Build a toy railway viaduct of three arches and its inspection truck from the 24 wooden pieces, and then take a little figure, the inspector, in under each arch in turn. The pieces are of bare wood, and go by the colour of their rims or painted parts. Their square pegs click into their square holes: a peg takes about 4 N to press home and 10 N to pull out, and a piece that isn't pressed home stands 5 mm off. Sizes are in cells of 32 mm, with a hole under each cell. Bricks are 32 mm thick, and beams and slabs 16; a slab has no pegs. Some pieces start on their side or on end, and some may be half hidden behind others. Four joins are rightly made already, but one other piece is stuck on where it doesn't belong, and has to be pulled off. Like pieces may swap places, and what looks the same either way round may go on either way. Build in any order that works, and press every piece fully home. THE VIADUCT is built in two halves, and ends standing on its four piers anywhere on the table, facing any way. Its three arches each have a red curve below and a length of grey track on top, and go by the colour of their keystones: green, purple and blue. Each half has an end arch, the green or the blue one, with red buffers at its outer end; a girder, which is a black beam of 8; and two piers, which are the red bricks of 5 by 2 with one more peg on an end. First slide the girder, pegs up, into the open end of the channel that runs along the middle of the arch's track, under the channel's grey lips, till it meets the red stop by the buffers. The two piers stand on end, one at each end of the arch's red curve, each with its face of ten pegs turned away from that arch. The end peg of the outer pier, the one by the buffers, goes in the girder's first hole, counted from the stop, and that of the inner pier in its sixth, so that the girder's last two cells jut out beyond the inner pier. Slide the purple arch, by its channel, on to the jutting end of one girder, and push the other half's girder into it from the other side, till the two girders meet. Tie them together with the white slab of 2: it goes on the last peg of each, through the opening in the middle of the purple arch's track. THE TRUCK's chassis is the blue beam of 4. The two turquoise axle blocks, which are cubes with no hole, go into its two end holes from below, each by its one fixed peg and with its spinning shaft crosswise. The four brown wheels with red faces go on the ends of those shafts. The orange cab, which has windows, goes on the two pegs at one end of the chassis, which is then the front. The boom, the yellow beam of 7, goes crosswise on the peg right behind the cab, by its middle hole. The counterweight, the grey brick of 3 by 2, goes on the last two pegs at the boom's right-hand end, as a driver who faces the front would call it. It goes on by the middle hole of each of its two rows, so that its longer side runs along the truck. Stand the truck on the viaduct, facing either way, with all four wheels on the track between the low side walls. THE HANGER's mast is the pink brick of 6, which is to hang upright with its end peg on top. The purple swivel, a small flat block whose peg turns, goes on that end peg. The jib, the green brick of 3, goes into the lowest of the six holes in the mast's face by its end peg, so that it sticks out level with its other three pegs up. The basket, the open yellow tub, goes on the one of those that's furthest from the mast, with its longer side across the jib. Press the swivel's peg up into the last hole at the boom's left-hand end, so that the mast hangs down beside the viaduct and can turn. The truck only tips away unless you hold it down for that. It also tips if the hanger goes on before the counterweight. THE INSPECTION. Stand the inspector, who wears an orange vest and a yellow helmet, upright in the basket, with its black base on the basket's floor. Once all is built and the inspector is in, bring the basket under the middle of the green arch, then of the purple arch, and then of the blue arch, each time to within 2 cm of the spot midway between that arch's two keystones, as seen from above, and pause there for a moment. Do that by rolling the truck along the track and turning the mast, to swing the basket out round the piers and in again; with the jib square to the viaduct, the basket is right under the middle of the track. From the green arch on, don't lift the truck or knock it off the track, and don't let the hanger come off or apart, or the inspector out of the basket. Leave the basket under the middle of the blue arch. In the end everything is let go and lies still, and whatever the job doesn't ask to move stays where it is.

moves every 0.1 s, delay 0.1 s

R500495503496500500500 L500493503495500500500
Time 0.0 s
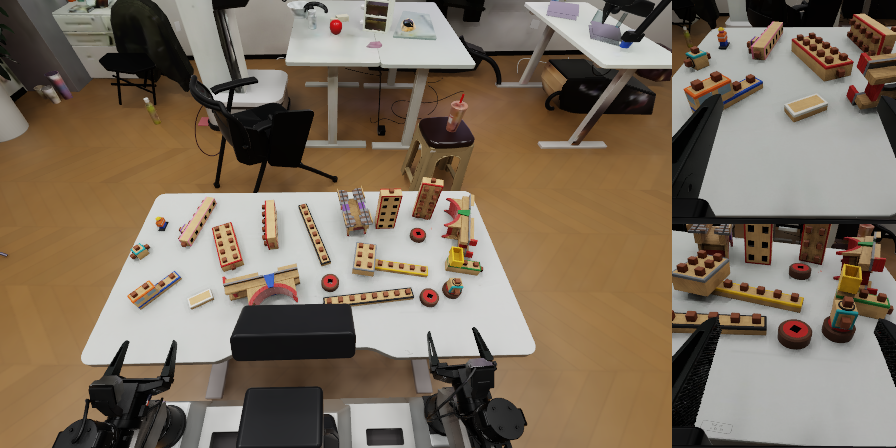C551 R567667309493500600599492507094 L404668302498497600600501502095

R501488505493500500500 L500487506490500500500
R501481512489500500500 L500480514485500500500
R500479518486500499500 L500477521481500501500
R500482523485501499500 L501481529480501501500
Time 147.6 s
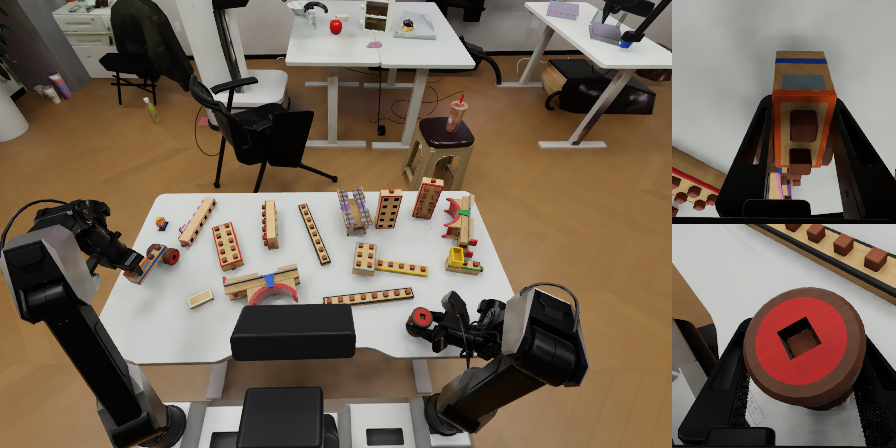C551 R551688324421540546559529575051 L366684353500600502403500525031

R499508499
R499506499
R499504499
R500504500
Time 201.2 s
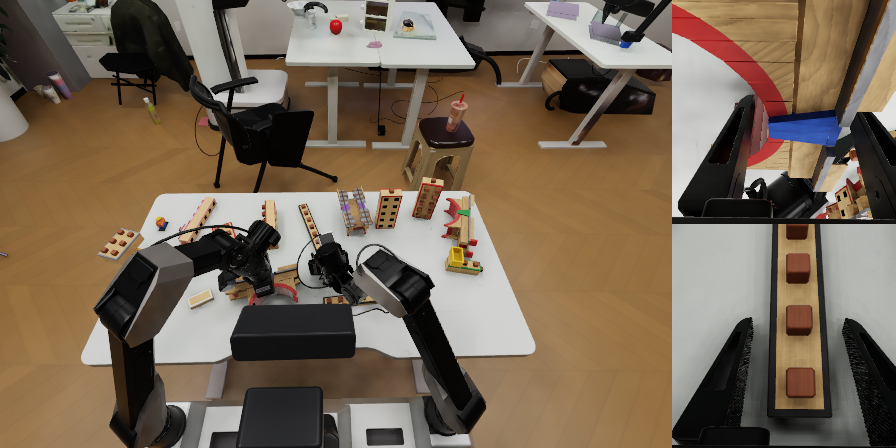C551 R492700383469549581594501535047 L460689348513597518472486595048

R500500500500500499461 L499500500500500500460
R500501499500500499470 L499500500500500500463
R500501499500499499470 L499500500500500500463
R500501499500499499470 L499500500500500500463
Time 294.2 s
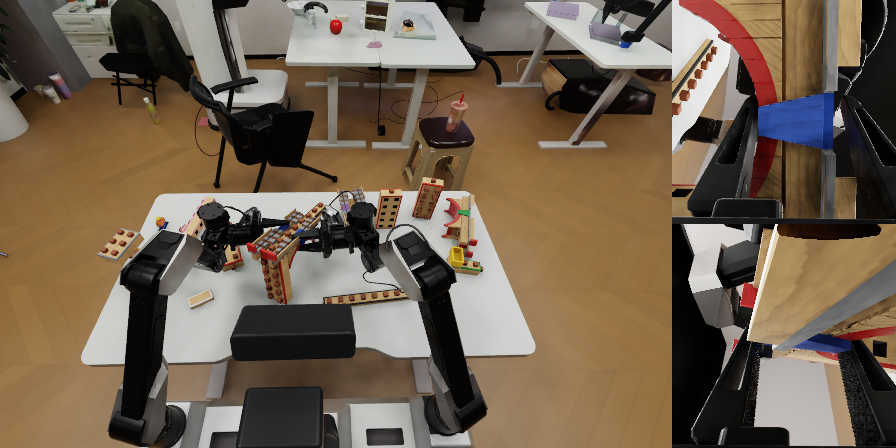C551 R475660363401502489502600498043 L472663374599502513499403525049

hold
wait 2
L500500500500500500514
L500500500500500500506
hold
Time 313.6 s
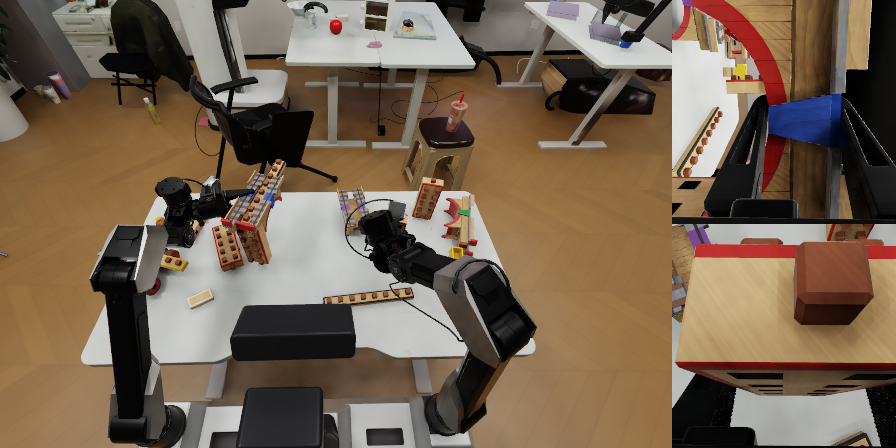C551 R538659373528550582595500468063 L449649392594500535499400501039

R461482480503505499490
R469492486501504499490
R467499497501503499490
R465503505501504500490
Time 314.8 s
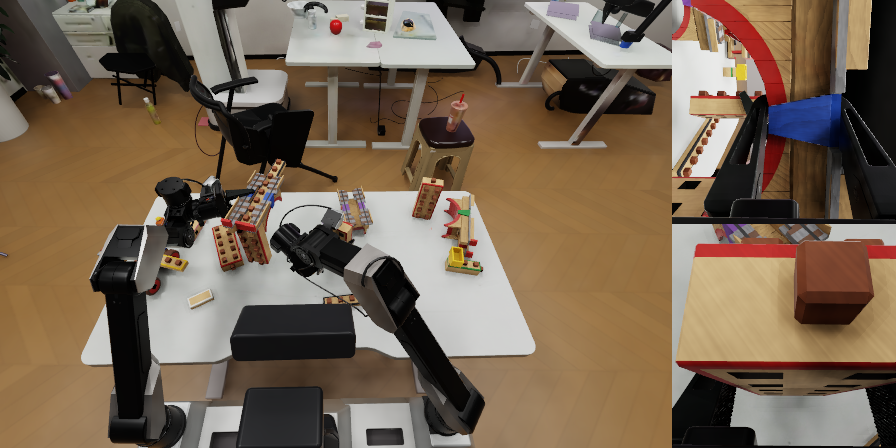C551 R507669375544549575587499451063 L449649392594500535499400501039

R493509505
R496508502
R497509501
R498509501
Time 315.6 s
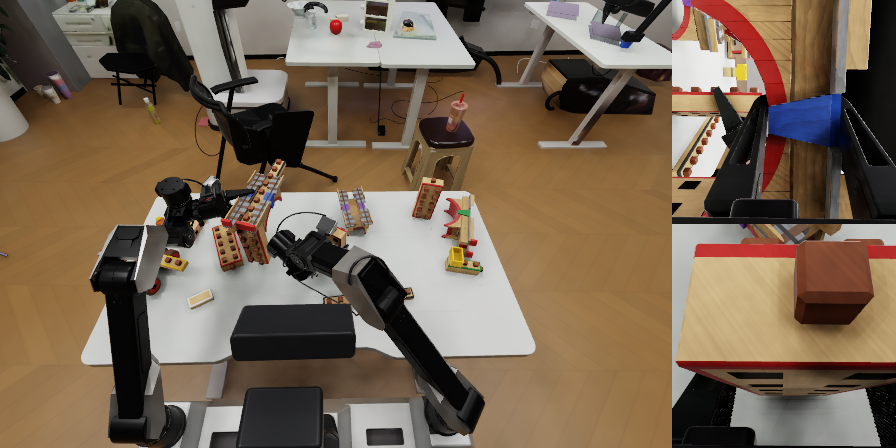C551 R504678377544549575587499450063 L449649392594500535499400501039

R499501500
R499501500
R499501500
hold
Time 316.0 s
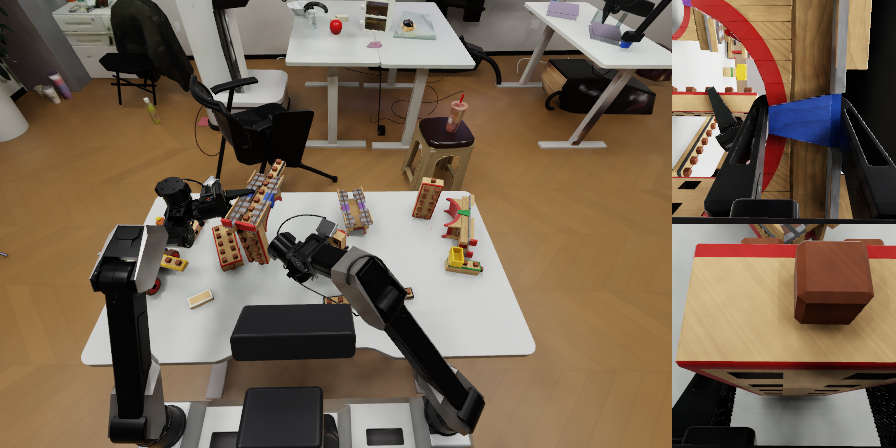C551 R504680377544549575587499450063 L449649392594500535499400501039

hold
hold
hold
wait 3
R499499500500501500521
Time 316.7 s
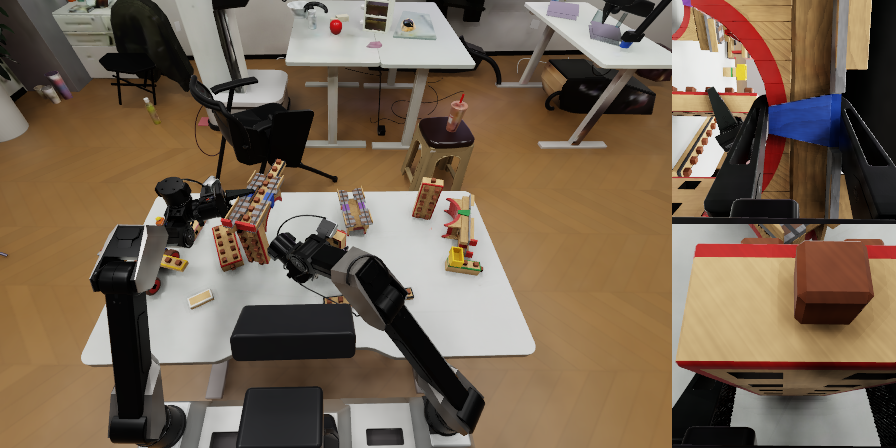C551 R504680377544549576587500450063 L449649392594500535499400501039

R499499500500501500521
R499499501500500500517
hold
hold
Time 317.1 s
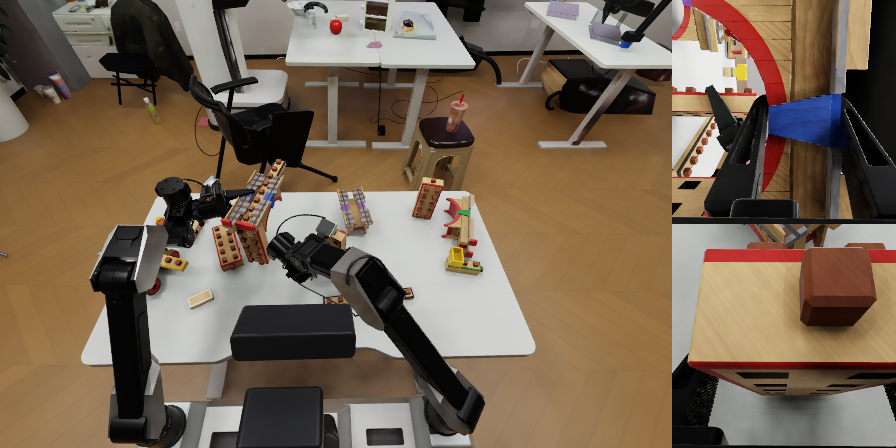C551 R504679377544549576586501449083 L449649392594500535499400501039

hold
hold
R497497494
R493493489
R486488482
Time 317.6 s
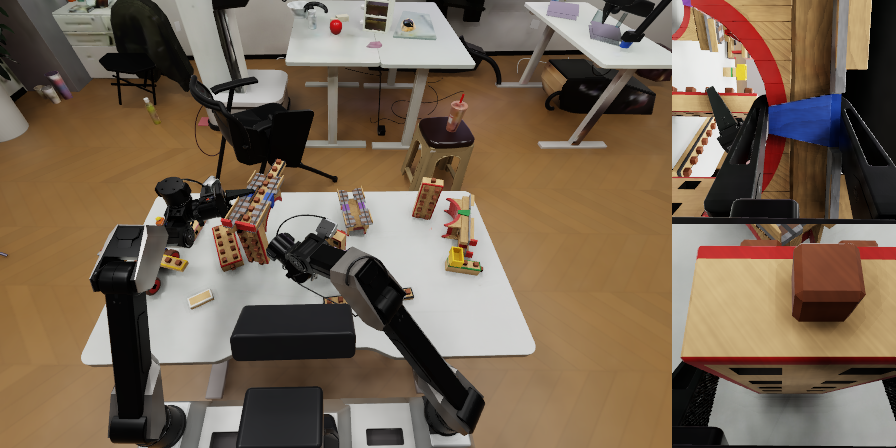C551 R504678375545549575586500449083 L449649392594500535499400501039

R483485478
R484480479499495500500
R487477482497491501500
R496473489495487502460
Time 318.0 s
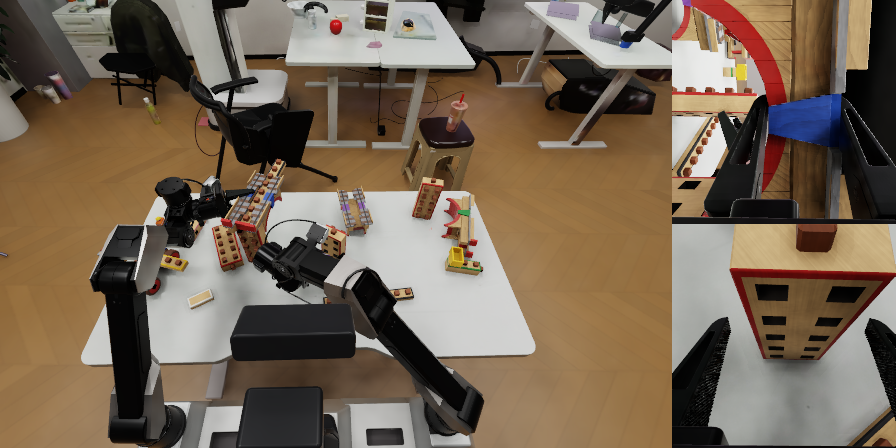C551 R499673368542550576588498452083 L449649392594500535499400501039

R503471495495485502460
R509471498495485503460
R510473499494485502460
R510473499494485502470
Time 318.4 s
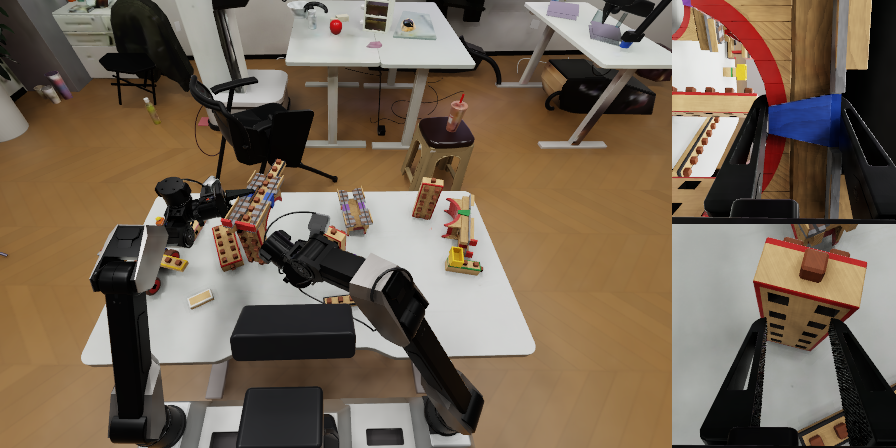C551 R498663365523557578597496474029 L449649392594500535499400501039

R508474499494485502486
R508474500494485503500
R508473500494485503500
R509472501494486502500
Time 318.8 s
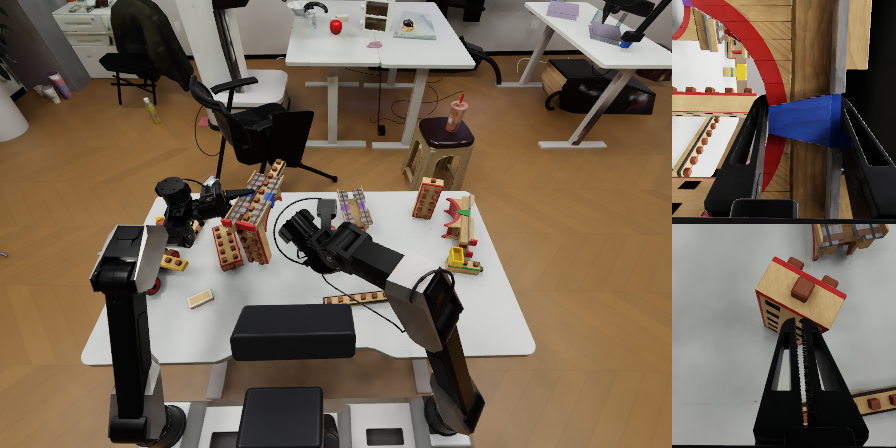C551 R500654365504566575600495499004 L449649392594500535499400501039

R509472501494486502500
R508472501495485502500
R508471501495485502500
R507474501495488502500
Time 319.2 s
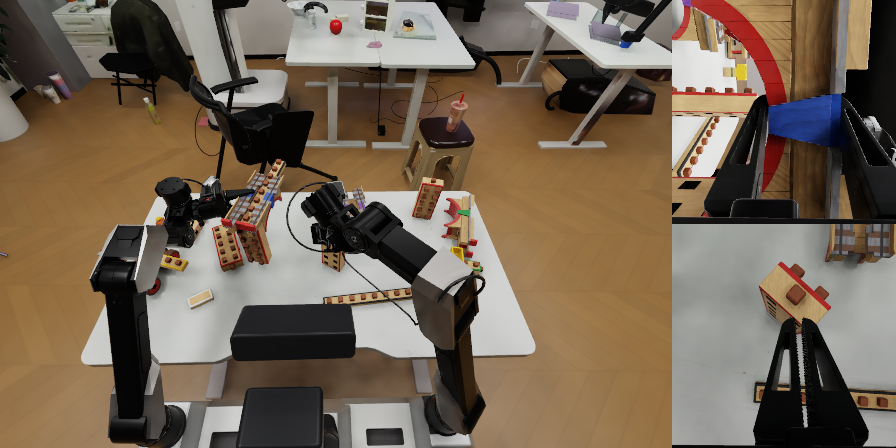C551 R502644364487573567597497523004 L449649392594500535499400501039

R507478502497490502500
R503490503498495501500 L503500490499501501490
R502496502 L507500479499503501490
L511499468499505501490
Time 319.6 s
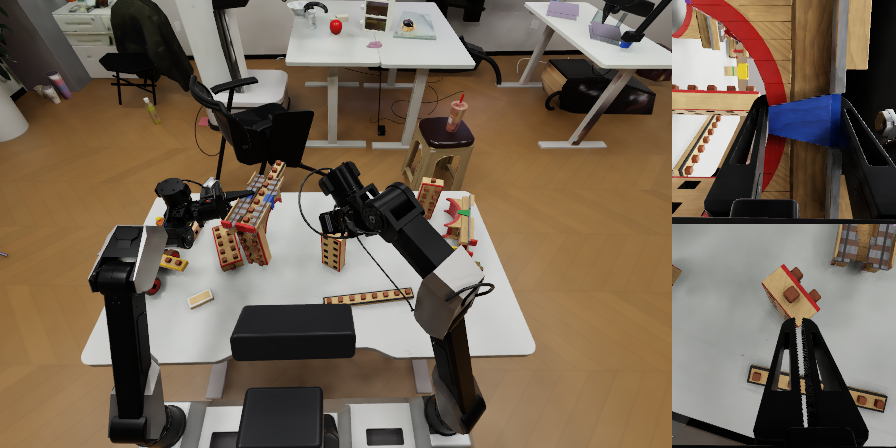C551 R504637364478576561594500534004 L449650390594501535500400502039

L515498463500507501490
L513499469500506500490
L515500472500505500490
L520502470500506500490
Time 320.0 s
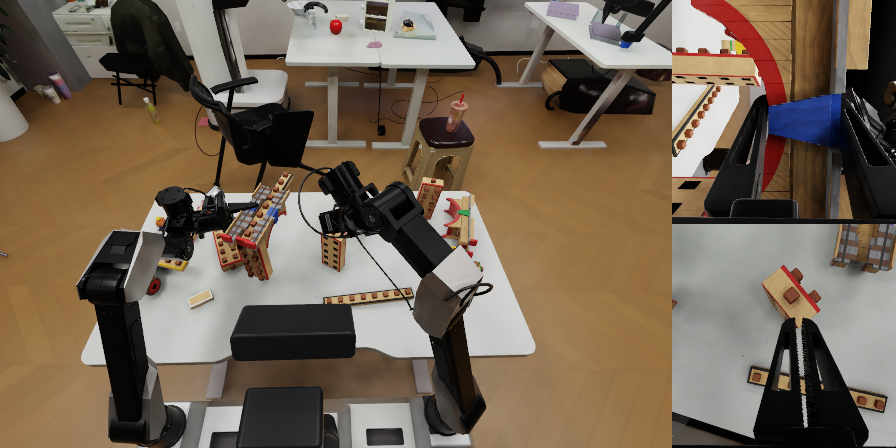C551 R504637364478576561594500534004 L453649379596502529501400502039

L519501474500505500490
L521500474500506500490
L524501473500506501490
L522501477500505501490
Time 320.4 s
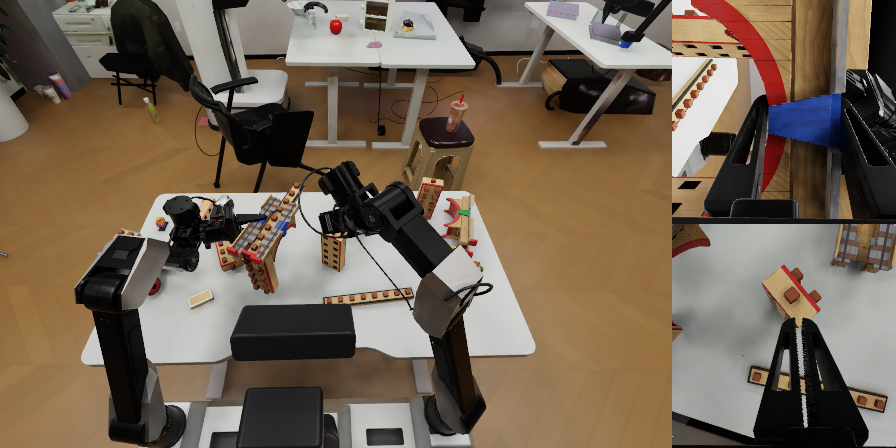C551 R504637364478576561594500534004 L461650369597502522501400502039

L523501475499506500490
L524501473499506500490
L521502477500506500490
L525500480501506499490
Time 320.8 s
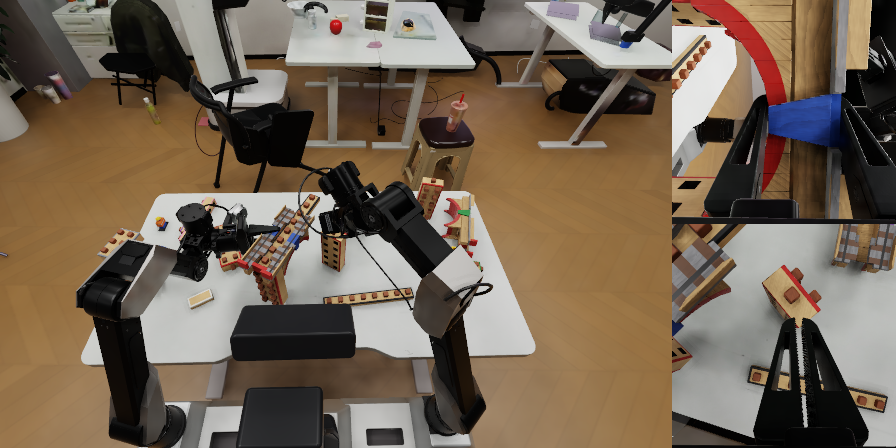C551 R504637364478576561594500534004 L470650360599502515502400503039

L528501484501505499490
L528502486500505500490
L524505491499504500490
L520505498
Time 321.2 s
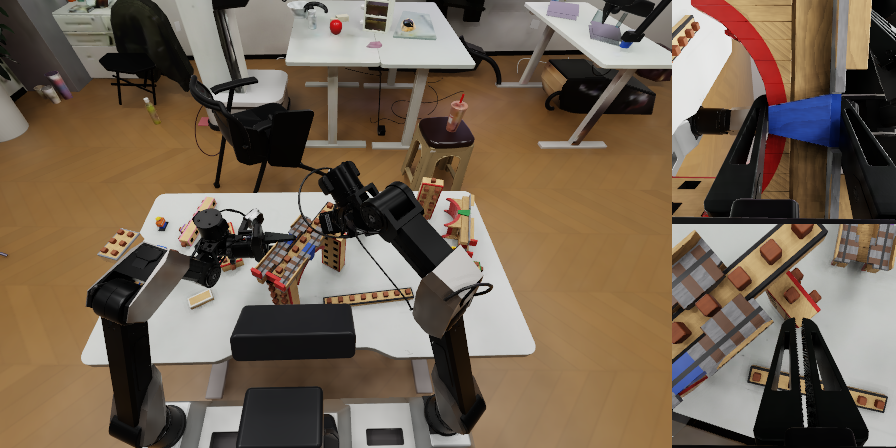C551 R504637364478576561594500534004 L480650355600501509501400502039

L517505500500502499490
L514504500
L512503500
L508501500
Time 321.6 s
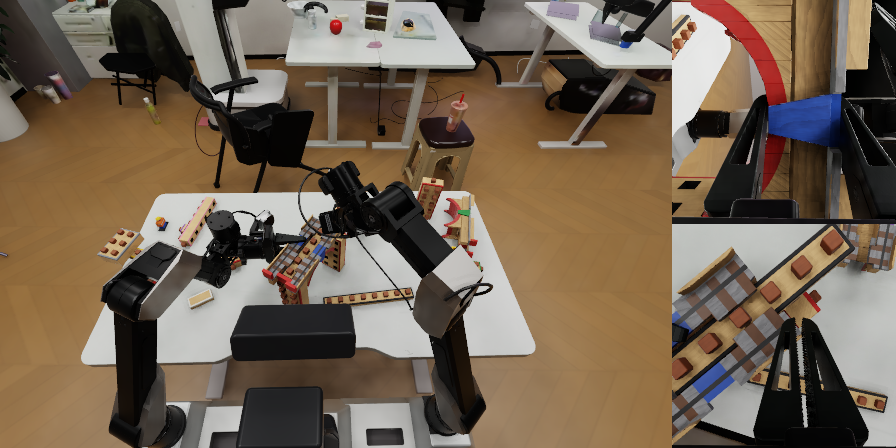C551 R504637364478576561594500534004 L486652355600501508501400502039

L505502500
L504505501
L504508502
L504508502500501500490
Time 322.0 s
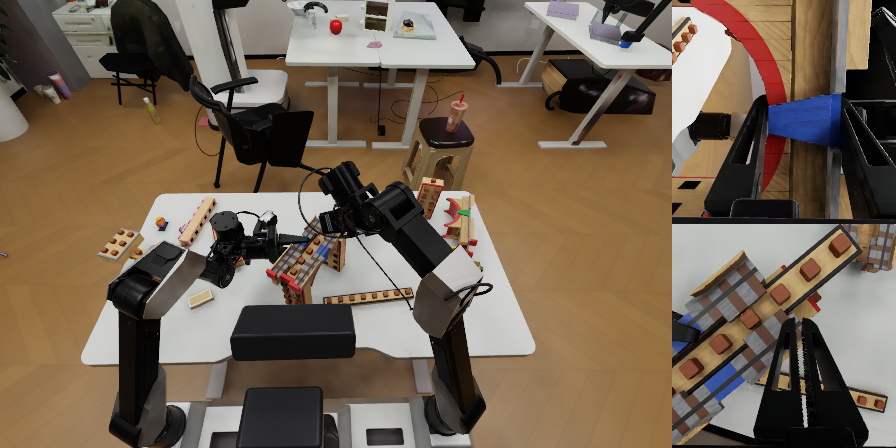C551 R504637364478576561594500534004 L487654356600501507501400502039

L504505501
L503502500
L502499499
L501499499
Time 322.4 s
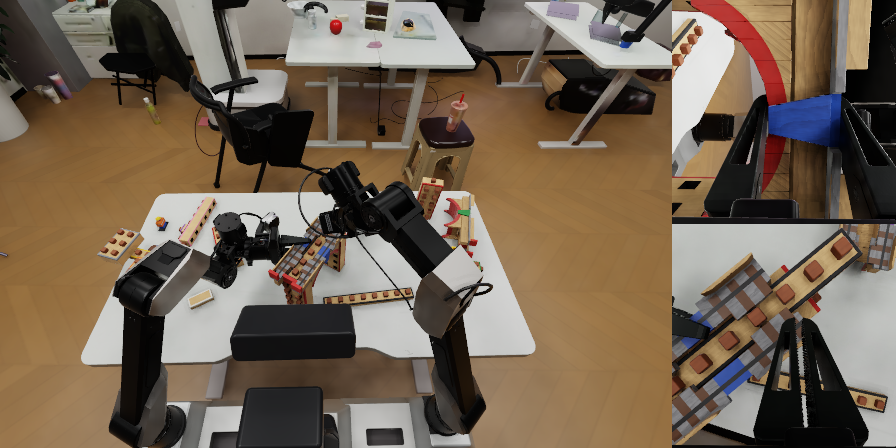C551 R504637364478576561594500534004 L488655357600501507501400502039

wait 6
L501501501
L502503503501500500490
L503505504
L502505504501500499490
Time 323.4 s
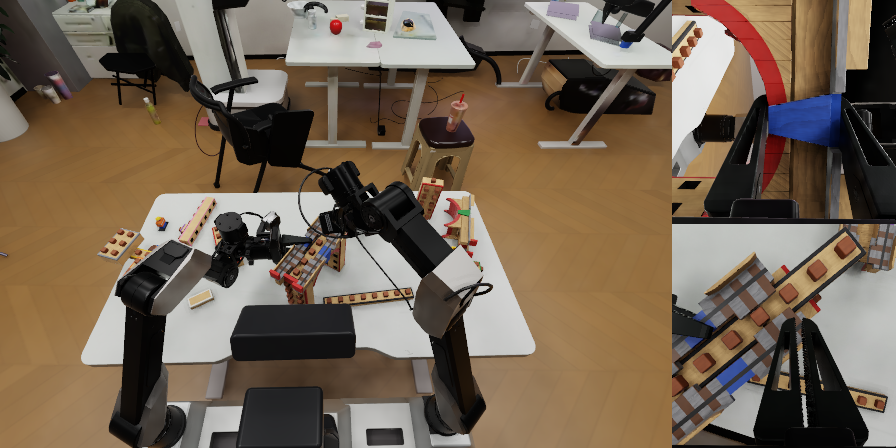C551 R504637364478576561594500534004 L488656357600501507500400501039

L501503502
hold
hold
hold
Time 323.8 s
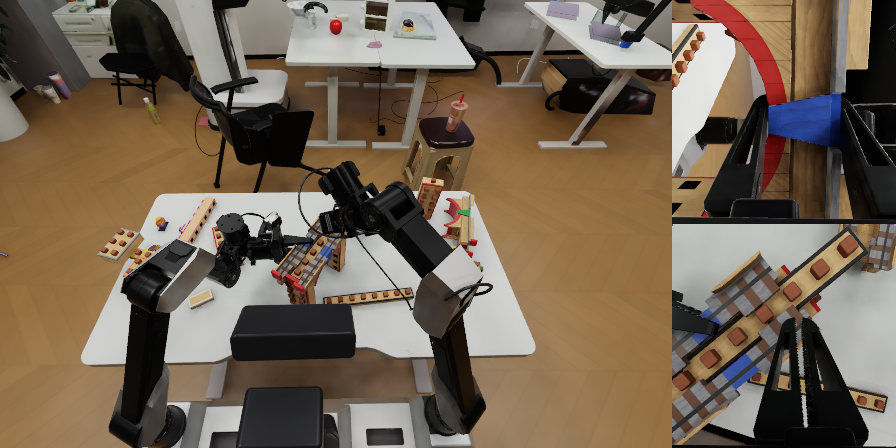C551 R504637364478576561594500534004 L489657358600500507500400500039

hold
R499504503
R498507506 L500501500
R498511508 L500502500
R498513510 L500503500
R498514510 L500505500500499501490
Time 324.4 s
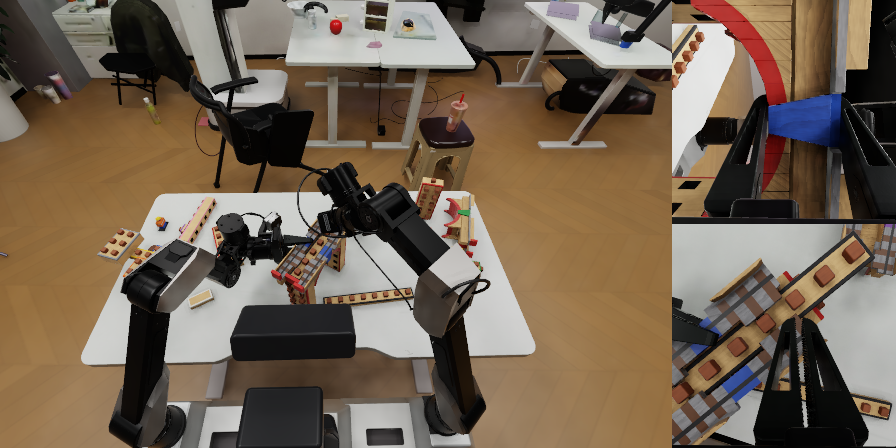C551 R503640366477576561594501534004 L489657358600499507499400500039

R498514510 L500506500
R499510507 L500504499
R500509506 L500503499
R499507506 L500503500
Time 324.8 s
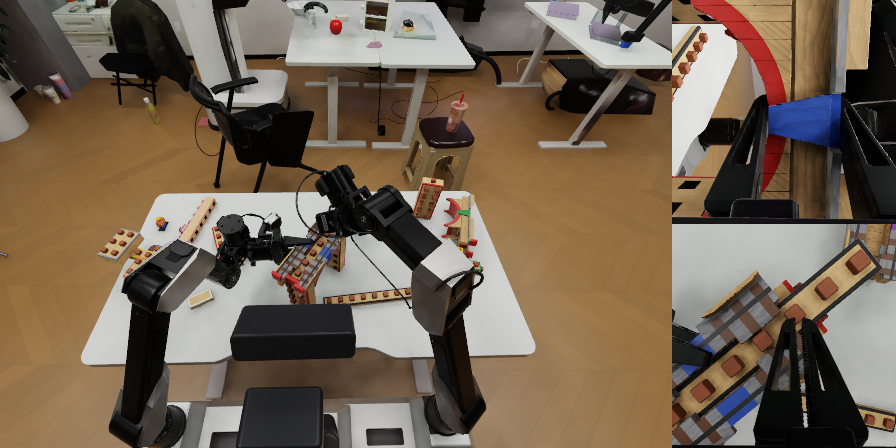C551 R502644369478576561594500534004 L489658358600500507500400499039

R499508506 L500504500
R499507505 L501504500
R499507505 L501504500
R499507505 L500505499
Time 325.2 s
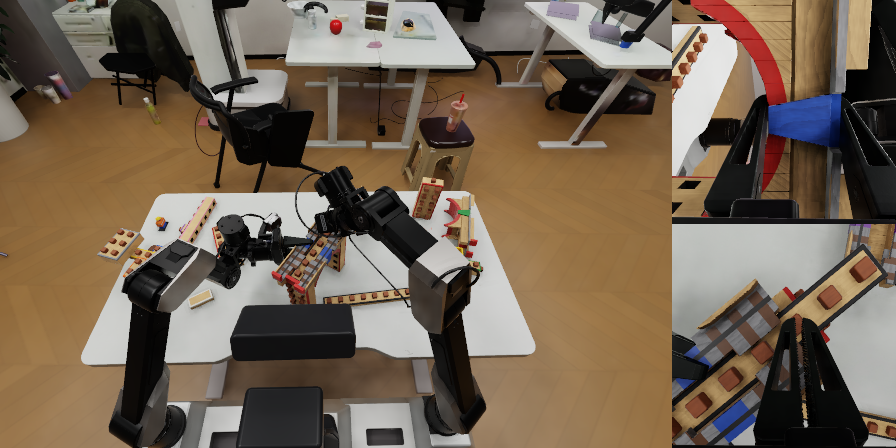C551 R501646371478576561594500534004 L489658358600500507500400499039

R499507505 L500505499
R500505503 L500505500
R501503502 L500505500
R501501501 L500505500
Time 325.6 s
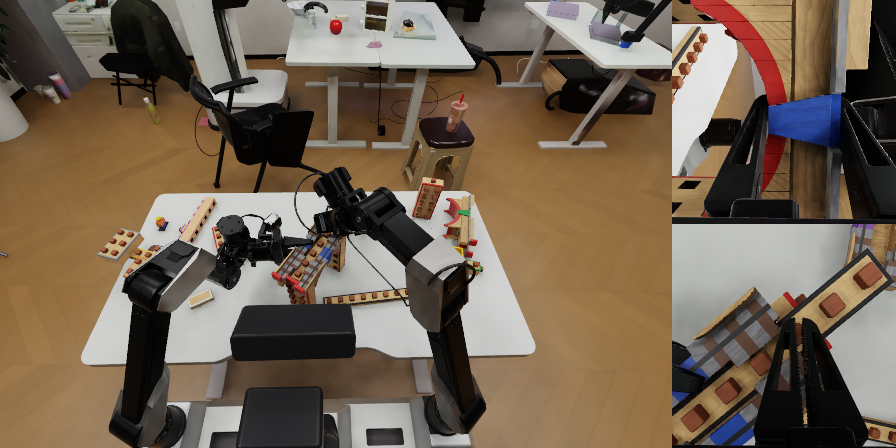C551 R501648373478576561594500534004 L489658358600499507500400498039

L500505500
L500505500
L500504500
L500504500
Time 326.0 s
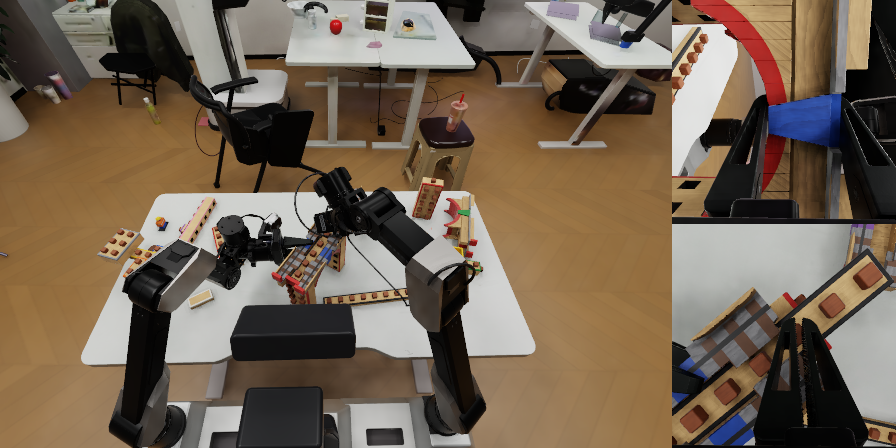C551 R501648373478576561594500534004 L489658358600499507500400498039

L500504500
L500503500
L501502500
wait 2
L500498500
L500495500
L500495501
L499494503
L499495502
L499496501
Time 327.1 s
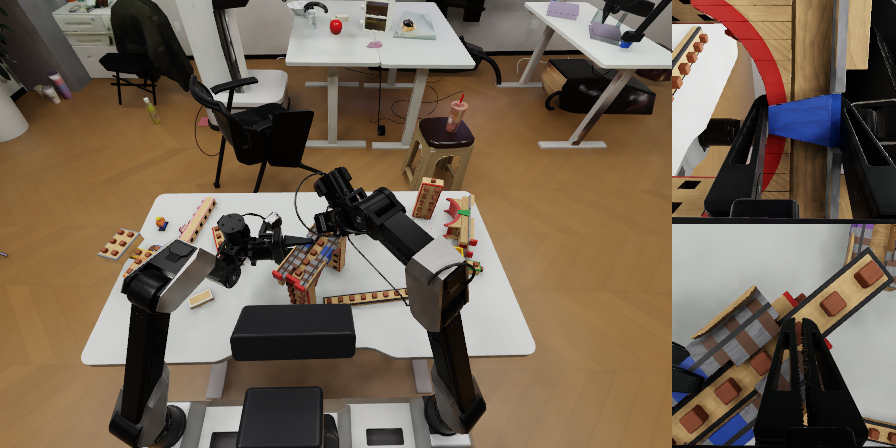C551 R501648373478576561594500534004 L489658358600500507500400500039

L500496501
L499496501
L499496501
L499496500
L499496500
L499496500
L500497500
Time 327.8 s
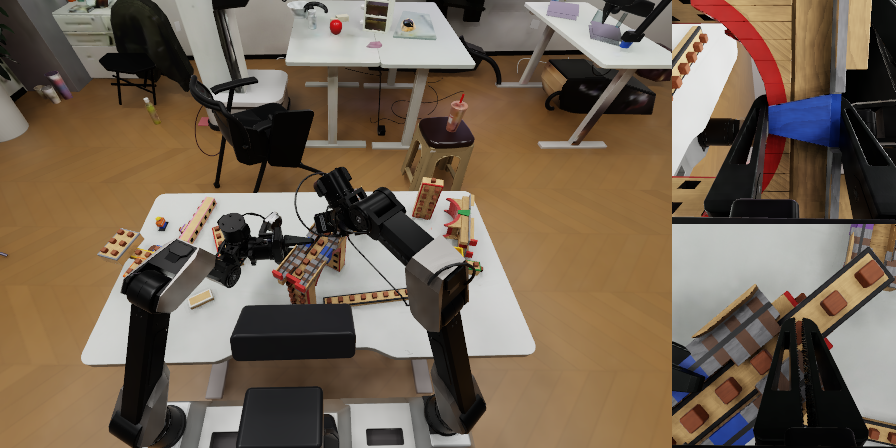C551 R501648373478576561594500534004 L489658358600501507501400500039

L500497501
L500498500
L500497500
L500498500
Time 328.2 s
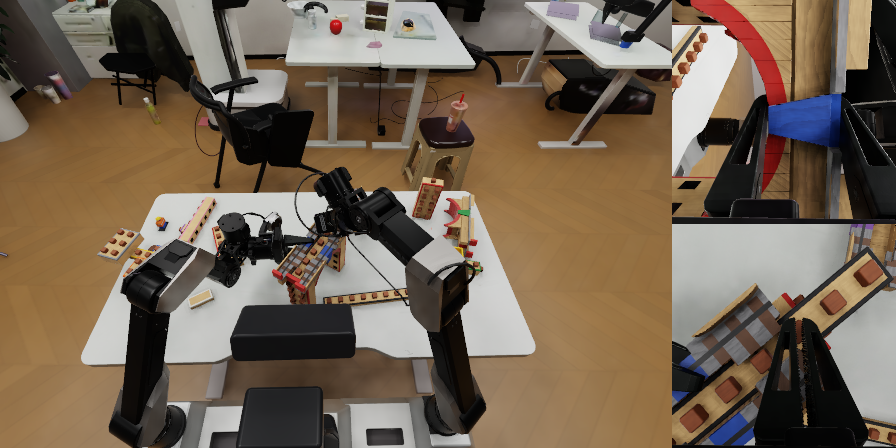C551 R501648373478576561594500534004 L489658358600501507501400501039

L500498500
L500498500
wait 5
L500501500
L500503500
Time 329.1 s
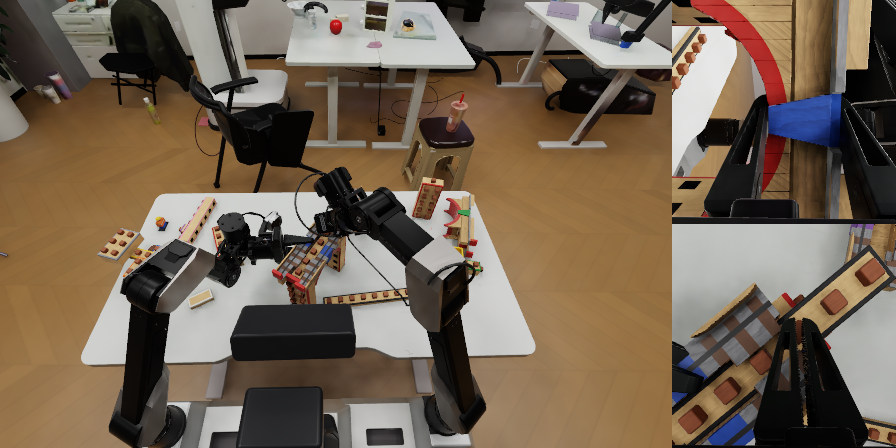C551 R501648373478576561594500534004 L489657358600500507500400500039

L500505500
L500508500
L500509500
L500508500
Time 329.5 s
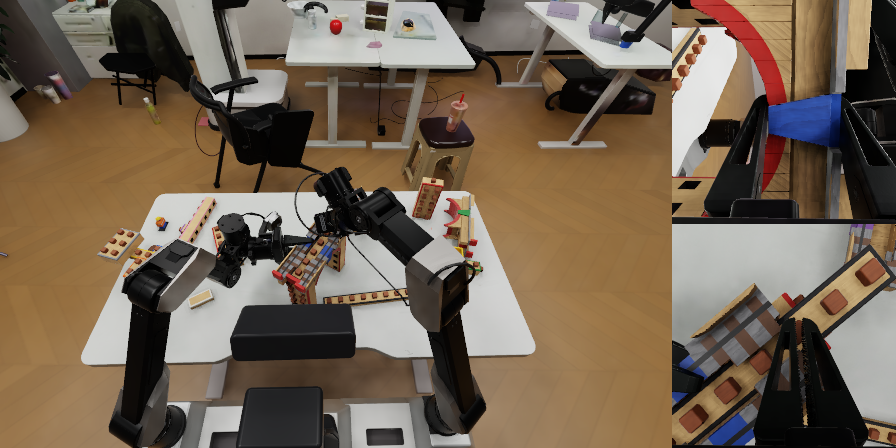C551 R501648373478576561594500534004 L489658358600500507500400499039

L500505500
L500504500
L500504500
L500504500
L500503500
